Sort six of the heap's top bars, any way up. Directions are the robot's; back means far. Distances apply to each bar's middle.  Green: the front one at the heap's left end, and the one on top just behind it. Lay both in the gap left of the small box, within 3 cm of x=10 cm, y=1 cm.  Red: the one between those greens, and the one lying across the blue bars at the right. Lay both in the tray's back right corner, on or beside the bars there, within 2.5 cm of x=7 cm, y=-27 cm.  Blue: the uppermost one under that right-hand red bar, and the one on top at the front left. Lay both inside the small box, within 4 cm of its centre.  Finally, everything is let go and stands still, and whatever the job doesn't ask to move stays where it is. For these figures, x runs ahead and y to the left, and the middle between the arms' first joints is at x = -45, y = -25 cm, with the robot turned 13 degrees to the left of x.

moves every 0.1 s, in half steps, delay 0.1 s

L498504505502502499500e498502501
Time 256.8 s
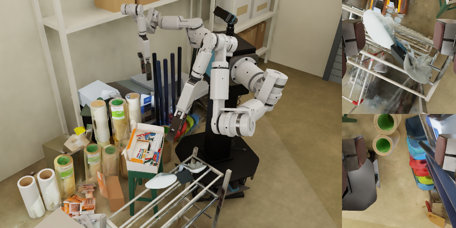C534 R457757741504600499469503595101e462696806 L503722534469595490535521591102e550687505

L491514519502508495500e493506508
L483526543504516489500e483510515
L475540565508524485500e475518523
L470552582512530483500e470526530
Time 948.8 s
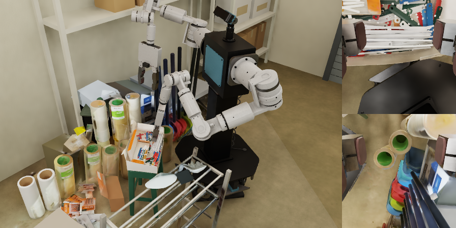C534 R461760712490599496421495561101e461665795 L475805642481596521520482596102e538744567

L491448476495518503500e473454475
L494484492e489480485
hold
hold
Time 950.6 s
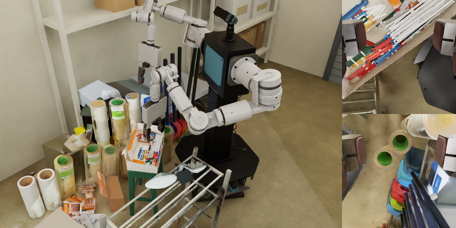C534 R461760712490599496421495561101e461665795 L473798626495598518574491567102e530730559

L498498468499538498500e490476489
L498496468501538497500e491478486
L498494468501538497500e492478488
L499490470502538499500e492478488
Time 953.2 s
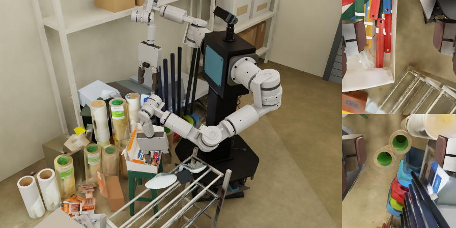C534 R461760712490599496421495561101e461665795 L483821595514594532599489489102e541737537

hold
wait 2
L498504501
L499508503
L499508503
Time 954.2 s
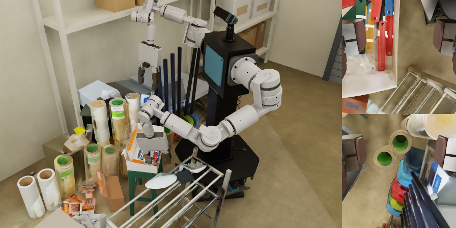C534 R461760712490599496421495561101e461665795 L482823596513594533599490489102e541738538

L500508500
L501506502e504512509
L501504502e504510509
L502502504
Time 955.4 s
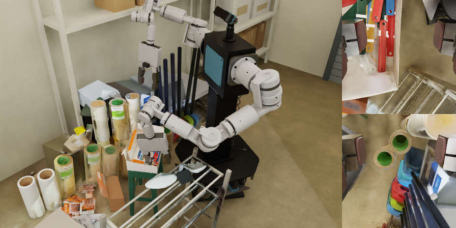C534 R461760712490599496421495561101e461665795 L482824596513594533599490490102e542739539

L505500497500494500500
hold
L504500498500496500500
L504500498500492500500
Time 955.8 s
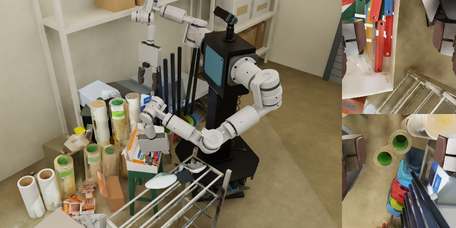C534 R461760712490599496421495561101e461665795 L483824597512594533599490493102e544741538

hold
L504502498500496500500
L504502500500494500500
hold
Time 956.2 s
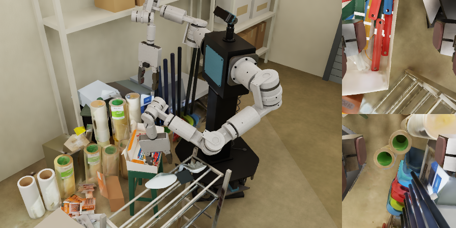C534 R461760712490599496421495561101e461665795 L483824596510594534599490498102e545742537

hold
hold
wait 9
L498482519498500501500
L496466539496502500500
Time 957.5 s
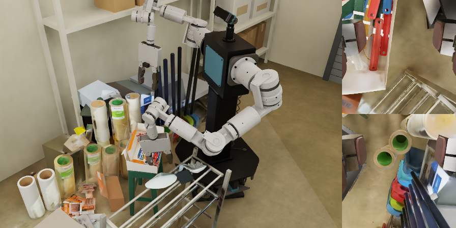C534 R461760712490599496421495561101e461665795 L484824596510594534599490499102e546743537

L496476539
L499490531496502502500
L500498524496502500500
L500500524
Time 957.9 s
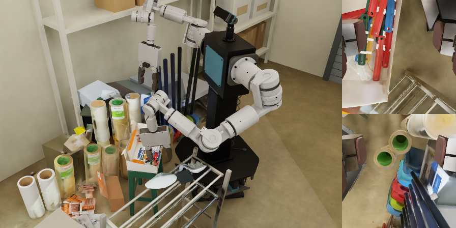C534 R461760712490599496421495561101e461665795 L483820603510595531600490499102e542741541

L500498520498502501500
L501500517496502502500
L500500513
L499500512
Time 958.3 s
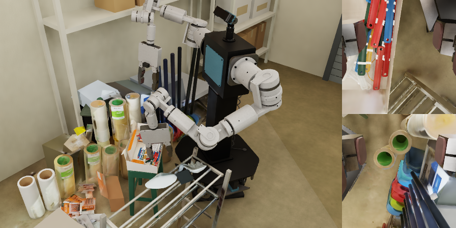C534 R461760712490599496421495561101e461665795 L484820607510595529600490498102e541741544

L499500512
L500502513497500499500
L501502511
L499500512
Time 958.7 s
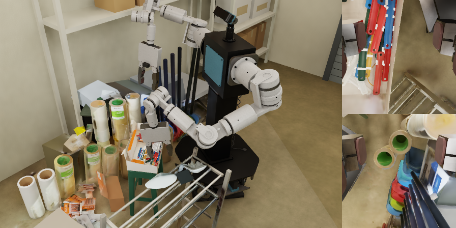C534 R461760712490599496421495561101e461665795 L484820610510595528599490498102e540741546

L500500509
L499502507
L499502507498502501500
L501500506
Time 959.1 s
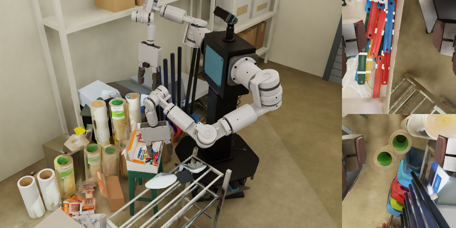C534 R461760712490599496421495561101e461665795 L484820611511596527599490498102e539740547

L501500506
L500500504
L500500504
L498500505
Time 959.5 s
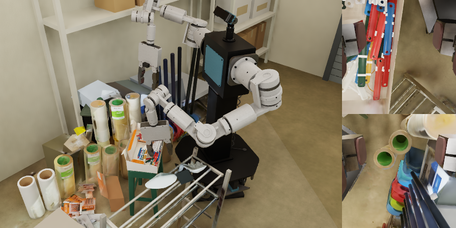C534 R461760712490599496421495561101e461665795 L484821612511596527599490497102e539740548

L498502505
L500502504
L500500504497500499500
L500500504e496502515
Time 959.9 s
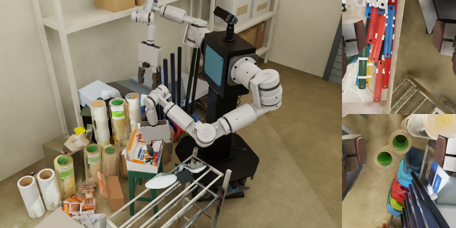C534 R461760712490599496421495561101e461665795 L484821613511596526599490497102e539740549

L499500507
L501500506
L500500504
hold
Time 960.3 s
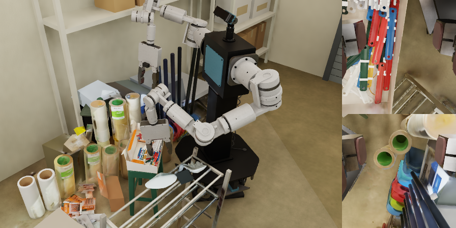C534 R461760712490599496421495561101e461665795 L483821614510596525599490497102e538740551

hold
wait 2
L502502499500502500500
L502504499500504500500
L502504499500504500500
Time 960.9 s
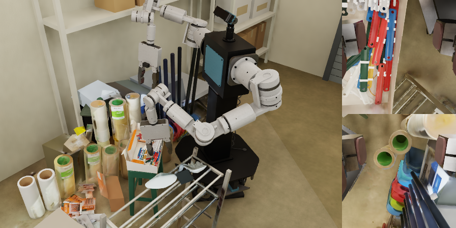C534 R461760712490599496421495561101e461665795 L483821614511596525599490497102e538740551

L501504497500506500500
L503504496
L503502496500504500500
L503504496500504500500
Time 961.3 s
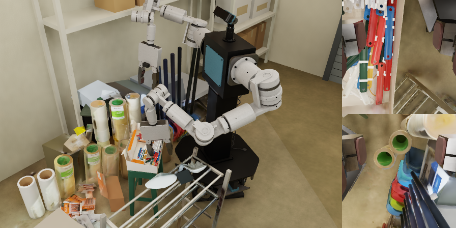C534 R461760712490599496421495561101e461665795 L484822614512596525599490493102e538740551

L501504497500504500500
L501504497500506500500
L501504497
L501504497e503508507
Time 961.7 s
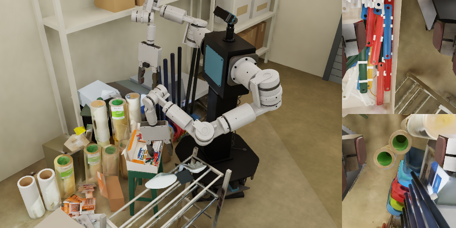C534 R461760712490599496421495561101e461665795 L484823613513596525599490490102e538740551

L501504497e504510509
L503504501
L502504499
L502504499
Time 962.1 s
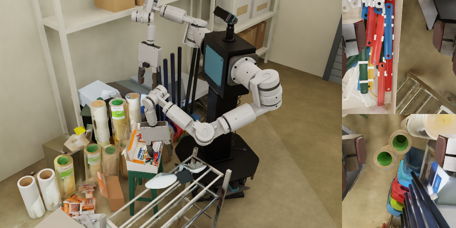C534 R461760712490599496421495561101e461665795 L484823613512596525599490490102e538741552

L500504500
L500500500
L500500500
L500500500
L500496500
L502496499
hold
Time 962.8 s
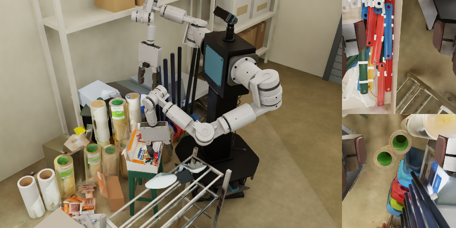C534 R461760712490599496421495561101e461665795 L484823613512596525599490490102e538741552

L500502500
L501504502
L503504501
L500504500
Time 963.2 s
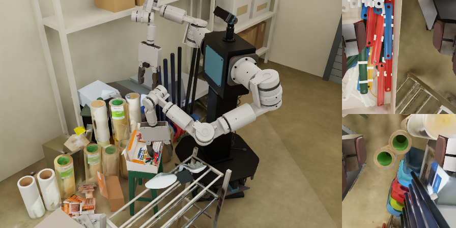C534 R461760712490599496421495561101e461665795 L484823613512596525599490490102e538741552

L500500500
L500500500
L500500500
L500498500
hold
L497498499
L496498497
L497498499
L498500501
L500502500
L501504502
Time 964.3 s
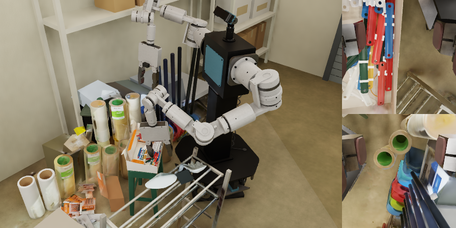C534 R461760712490599496421495561101e461665795 L484823613512596525599490490102e538741553

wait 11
L500498500
L500496500
hold
hold
hold
hold
hold
hold
L499502498
L500504500
hold
hold
hold
hold
L497500499
hold
L496498500
L496498500
L496500497
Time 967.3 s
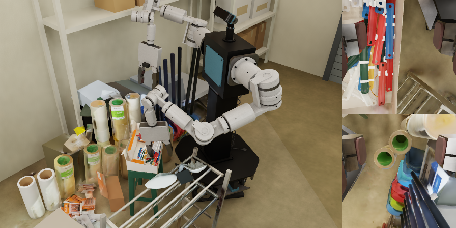C534 R461760712490599496421495561101e461665795 L484823613513596525599489490101e538741553

L498502496
L498502496
L500502496
L500502496
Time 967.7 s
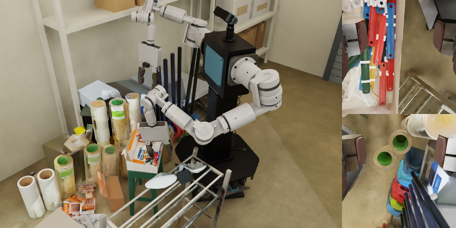C534 R461760712490599496421495561101e461665795 L483823613513596525599490489101e538740553

L500500496
L499500494
L499500494
L499500494
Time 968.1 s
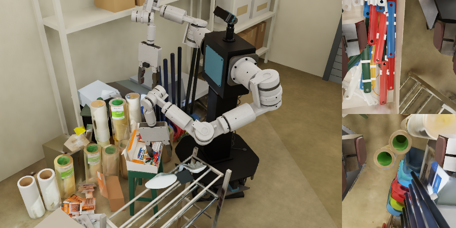C534 R461760712490599496421495561101e461665795 L483823612513596525599490489102e538740552

L499500494
hold
L498500496
L500500496
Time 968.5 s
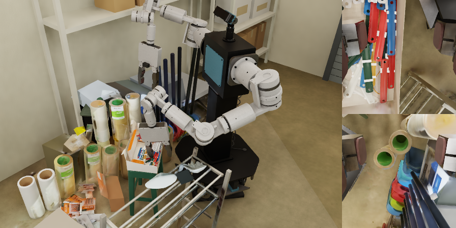C534 R461760712490599496421495561101e461665795 L483823612513596525599490489102e538740552

L500500496
L497500495
L497500495
L499500494
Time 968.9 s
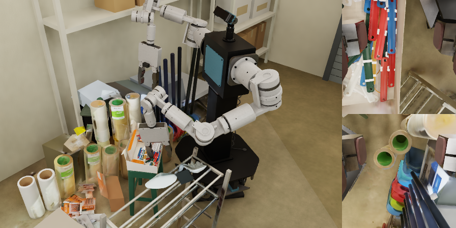C534 R461760712490599496421495561101e461665795 L483823611512596525599490489102e538740551

L499500494
L499500494
hold
hold
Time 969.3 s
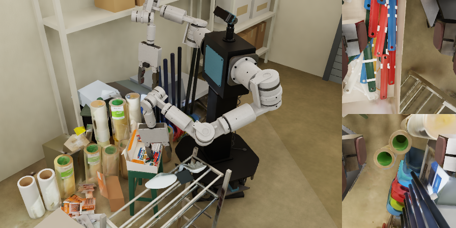C534 R461760712490599496421495561101e461665795 L483823610512596525599490489102e538740551

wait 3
L502498499503500501500
L503496501506500499500
L506498495508500498500
L509500487506500499500
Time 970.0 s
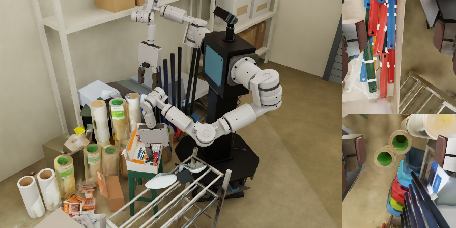C534 R461760712490599496421495561101e461665795 L483823609513595527599490489102e539741549

L510502484
L509502487504500500500
L507502488
L506504493
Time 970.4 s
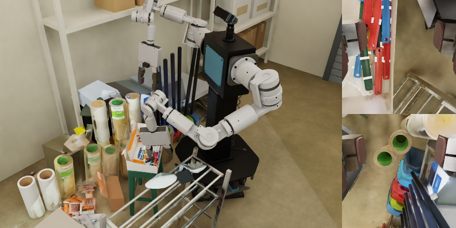C534 R461760712490599496421495561101e461665795 L485823606513595530599490489102e541742546

L501506497
L499508498
L500504500
L502502499
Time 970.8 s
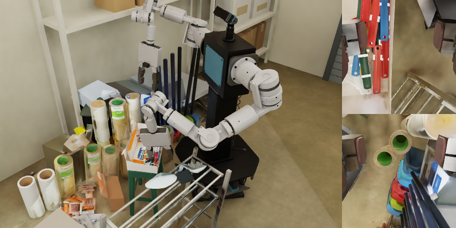C534 R461760712490599496421495561101e461665795 L485824606513594531599490489101e542743545

L502500499
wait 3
L500500496
L500498491
L500498491
L498498492
L499500494
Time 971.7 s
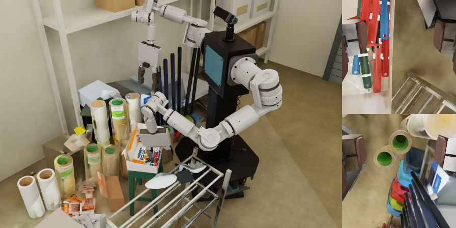C534 R461760712490599496421495561101e461665795 L485824605513594531599491488101e542743544

L499500494
L499500494
L500500496
L500500496
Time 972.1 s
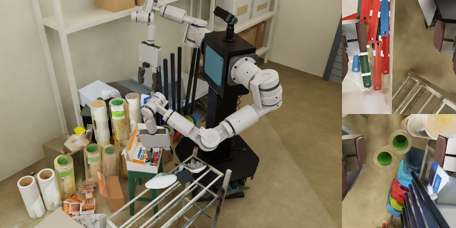C534 R461760712490599496421495561101e461665795 L485824604513594531599491488102e542743544

L499500494
L499500494
L500500496
L500500496
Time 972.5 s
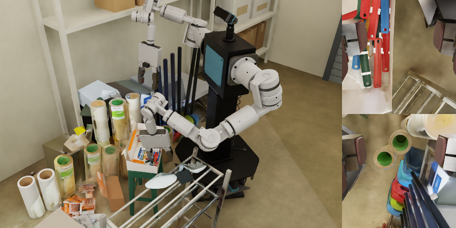C534 R461760712490599496421495561101e461665795 L484824603513594531599491488102e542742543

L499500494
L499500494
L500500496
L500502496
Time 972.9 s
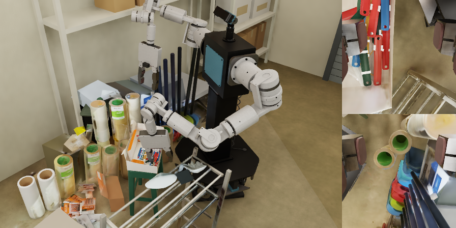C534 R461760712490599496421495561101e461665795 L484824602513594531599491488102e543742543

hold
hold
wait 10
L499496503500496500500
L501494506498492501500
